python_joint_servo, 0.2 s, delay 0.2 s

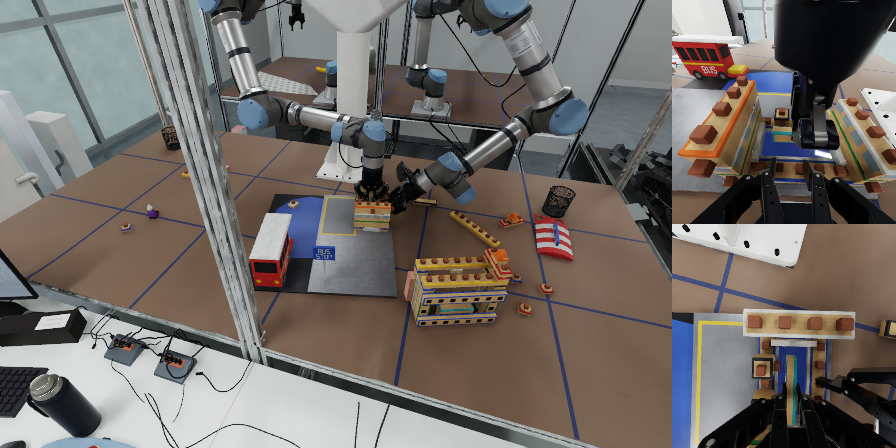R joints 17 -22 64 -89 102 -116, 347 174 58, 1 1 -100, -22 97 1, 16. L joints -25 -96 -88 -176 -105 -11, 348 230 43, 16 -69 -70, -97 -22 0, 45. Camera 1442 365 842, -75 -23 -62, -29 96 0
right.servo_j([0.305, -0.378, 1.123, -1.546, 1.778, -2.033])
right.gripper.move(0.016)
left.servo_j([-0.441, -1.683, -1.540, -3.071, -1.830, -0.200])
left.gripper.move(0.045)

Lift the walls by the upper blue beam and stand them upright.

right.servo_j([0.308, -0.388, 1.130, -1.546, 1.780, -2.035])
right.gripper.move(0.000)
left.gripper.move(0.005)
